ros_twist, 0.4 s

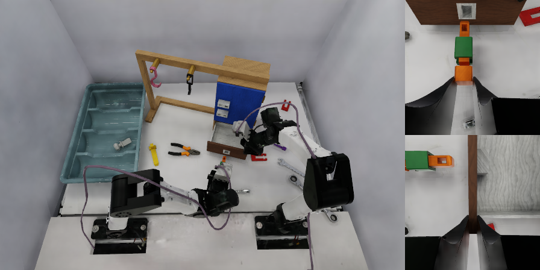R 283 -188 91, 17 60 -78, 96 -27 -1, 10. L 185 -79 59, 91 -25 -34, -27 -96 -1, 23. Camera -167 10 942, 53 -2 -85, -2 -100 1

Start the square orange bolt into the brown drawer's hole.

right_twist: {linear: {x: 0.000, y: 0.000, z: 0.000}, angular: {x: 0.00, y: 0.01, z: 0.00}}
right_gripper: {position: 0.000}
left_twist: {linear: {x: 0.019, y: -0.003, z: -0.002}, angular: {x: 0.00, y: 0.02, z: -0.01}}
left_gripper: {position: 0.000}
